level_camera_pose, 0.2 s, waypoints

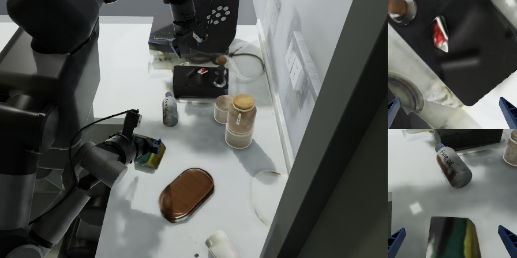R -164 796 731, 25 51 82, 96 1 -29, 100. L -21 750 1187, 15 99 2, -72 13 -68, 101. Camera 912, 0 72 70, 100 0 0
R459699433525551582596501471100 L495688547515599502428513432101

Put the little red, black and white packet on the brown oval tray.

R459699433525551582596501471101 L501691544518598495438507422101
